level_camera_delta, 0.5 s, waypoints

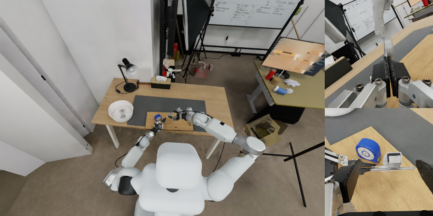R 99 982 706, -61 58 54, 64 -5 77, 72. L 50 1067 716, 62 -6 78, 72 44 -54, 2. Camera 1162, 2 79 62, 100 -2 0

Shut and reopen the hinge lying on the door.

R496492505485502480501 L477474517535497541498
